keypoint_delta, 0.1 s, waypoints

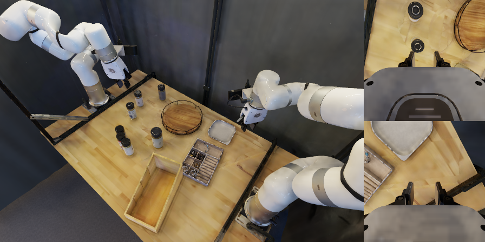R 307 726 566, 0 100 0, 97 0 25, 36. L -295 642 774, 16 99 5, 94 -14 -30, 35. Camera 895, 0 77 64, 100 0 0

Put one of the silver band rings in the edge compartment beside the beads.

R500500500495500498503501502 L509542502479507517482499482
